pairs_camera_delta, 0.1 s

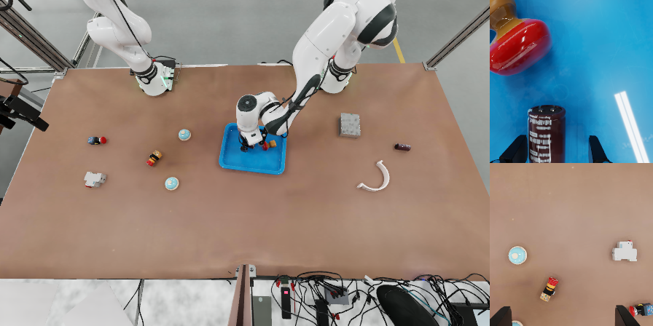R -567 -94 500, 0 45 89, -100 -7 3, 88. L 14 -94 1008, 1 34 94, -34 89 -32, 57. Camera 948, -1 -33 -94

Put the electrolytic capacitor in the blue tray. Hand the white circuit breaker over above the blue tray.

R: position x=-29 y=+24 z=+63 rotation rx=+2.2 ry=-2.9 rz=-8.7 grip=+1 | L: position x=+13 y=-20 z=-41 rotation rx=+0.5 ry=+0.4 rz=+0.0 grip=-1
